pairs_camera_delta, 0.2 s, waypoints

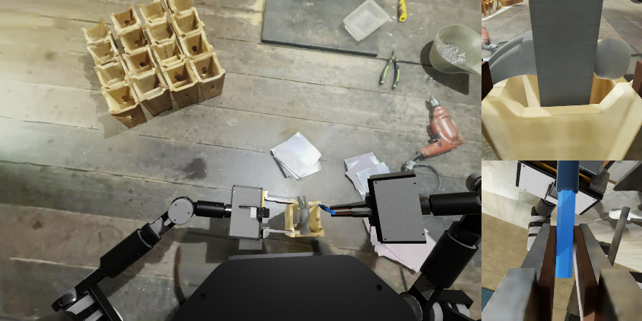R 223 117 627, -87 15 46, 19 98 5, 8. L 133 159 763, 99 12 12, -8 95 -29, 73. Camera 945, 3 -29 -96

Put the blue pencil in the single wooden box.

R: position x=+1 y=+0 z=+1 rotation rx=-10.1 ry=+1.6 rz=+5.7 grip=-5 | L: position x=+0 y=+0 z=+0 grip=+1
